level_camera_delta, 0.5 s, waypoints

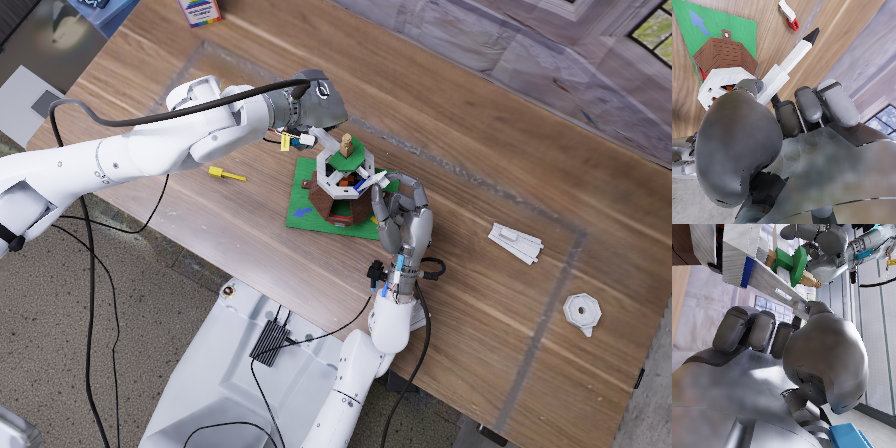R 77 676 228, -65 -44 62, -69 -2 -73, 11, tips -32 -156 233, -32 -175 235, -13 -152 139, 9 -147 136, 26 -157 126. L -29 709 328, -9 99 13, 68 -3 73, 13, tips -32 148 234, -33 169 234, -12 143 142, 9 141 144, 23 151 131. Camera 956, 0 97 23, 100 0 0

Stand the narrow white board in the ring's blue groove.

R490495509488499487489t500500500i500500500 L500500501500500500487t500500500i500500500m500500500
